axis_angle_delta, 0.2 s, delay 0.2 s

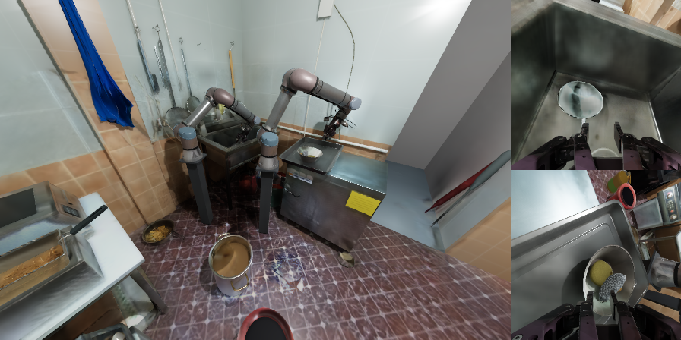R 253 -724 163, -31 47 -82, -45 69 57, 26. L 537 77 -56, -43 50 -75, 47 84 28, 39. Camera -993 -372 600, 83 14 -54, 17 -99 1

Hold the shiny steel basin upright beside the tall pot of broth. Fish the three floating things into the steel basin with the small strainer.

done
